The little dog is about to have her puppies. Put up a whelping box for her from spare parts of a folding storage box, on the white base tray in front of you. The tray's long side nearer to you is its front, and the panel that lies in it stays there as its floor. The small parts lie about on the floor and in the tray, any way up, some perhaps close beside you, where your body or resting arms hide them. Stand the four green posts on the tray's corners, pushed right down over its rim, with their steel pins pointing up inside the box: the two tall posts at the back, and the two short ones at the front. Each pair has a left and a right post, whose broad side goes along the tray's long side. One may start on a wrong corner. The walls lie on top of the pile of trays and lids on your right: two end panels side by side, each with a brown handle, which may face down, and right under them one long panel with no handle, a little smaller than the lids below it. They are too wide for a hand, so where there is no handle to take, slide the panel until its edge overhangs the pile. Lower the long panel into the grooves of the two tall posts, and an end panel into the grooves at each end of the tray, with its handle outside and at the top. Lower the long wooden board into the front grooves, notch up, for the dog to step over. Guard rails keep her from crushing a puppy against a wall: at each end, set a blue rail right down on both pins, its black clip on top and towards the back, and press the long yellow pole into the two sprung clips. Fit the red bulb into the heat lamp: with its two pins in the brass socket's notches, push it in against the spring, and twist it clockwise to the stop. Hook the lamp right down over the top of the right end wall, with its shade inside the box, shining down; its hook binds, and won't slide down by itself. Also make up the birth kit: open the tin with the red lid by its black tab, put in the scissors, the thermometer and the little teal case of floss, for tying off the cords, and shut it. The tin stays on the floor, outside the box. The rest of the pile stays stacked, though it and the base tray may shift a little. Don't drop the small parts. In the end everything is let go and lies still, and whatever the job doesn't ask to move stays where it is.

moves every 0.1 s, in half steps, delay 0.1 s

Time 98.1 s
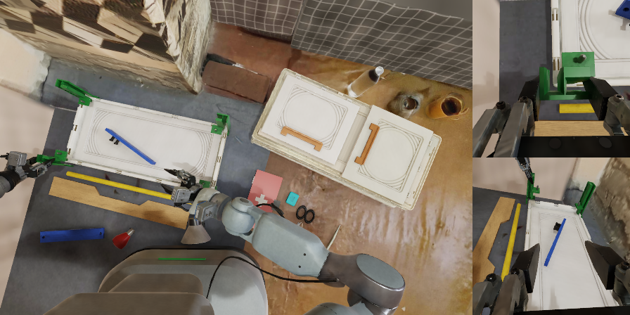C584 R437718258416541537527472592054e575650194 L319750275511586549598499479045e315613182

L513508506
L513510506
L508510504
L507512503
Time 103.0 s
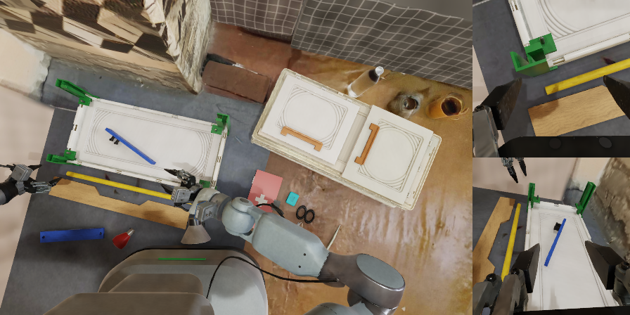C584 R437718258416541537527472592054e575650194 L326747262523589540585502448090e314605179

L526498471499536503500
L524502472498536504500
L523504470498534504500
L525506473499534503500
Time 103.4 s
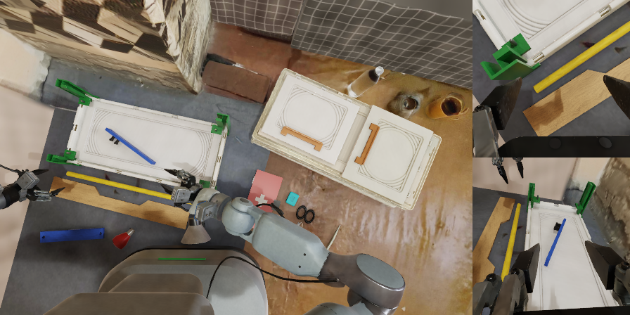C584 R437718258416541537527472592054e575650194 L331747255530590532568503427090e314604179

L528510469497534502500
L527514472497534502500
L525514473498536504500
L524518472498536504500
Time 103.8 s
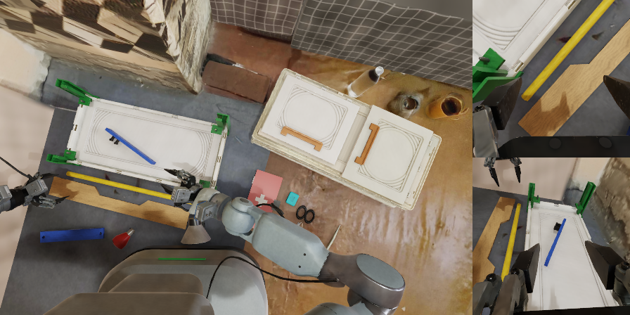C584 R437718258416541537527472592054e575650194 L337749248535591521547503412090e314606179

L524520472498534504500
L524526472498534504500
L524526472498534504500
L524530472498534504500
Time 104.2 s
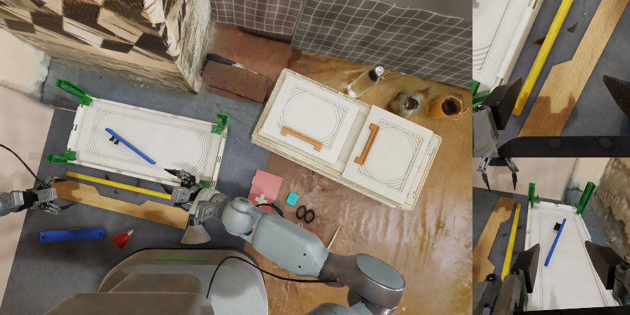C584 R437718258416541537527472592054e575650194 L343754242537592510522502402090e315610181

L523532473498534504500
L521532474498532504500
L517528479499528503500
L512524482498522501500
